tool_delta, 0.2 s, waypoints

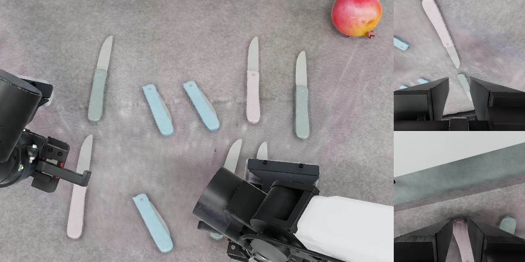R 99 709 149, 5 99 15, -97 1 24, 18. L -178 614 242, 14 91 39, -93 0 36, 26. Camera 723, 2 91 41, 100 -2 0

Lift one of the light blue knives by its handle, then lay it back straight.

R498500486498499501516 L469462531492509480510
